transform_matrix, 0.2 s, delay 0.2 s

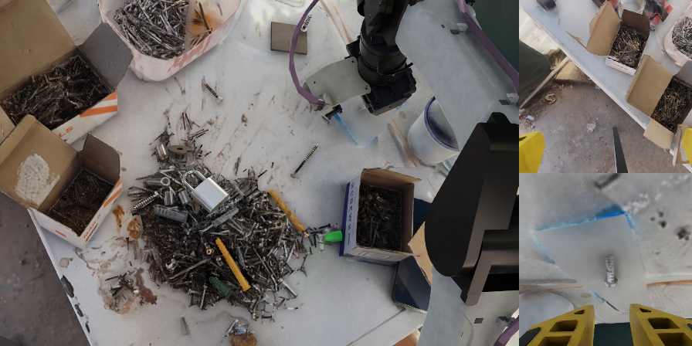R 459 -197 55, 22 -28 -94, 78 62 -1, 23. L 275 356 328, 51 2 -86, 2 -100 -1, 94. Camera -3 -7 718, 39 -9 -92, 27 -94 21
right matrix: -0.586 0.781 0.216 0.459 0.729 0.624 -0.280 -0.197 -0.354 -0.007 -0.935 0.055; gripper: 0.023
left matrix: 0.859 0.019 0.511 0.275 0.013 -1.000 0.015 0.356 0.511 -0.007 -0.859 0.328; gripper: 0.094

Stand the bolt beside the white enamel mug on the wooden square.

right matrix: -0.590 0.776 0.225 0.459 0.723 0.631 -0.280 -0.196 -0.359 -0.002 -0.933 0.024; gripper: 0.022
left matrix: 0.859 0.019 0.511 0.275 0.013 -1.000 0.015 0.356 0.511 -0.006 -0.859 0.328
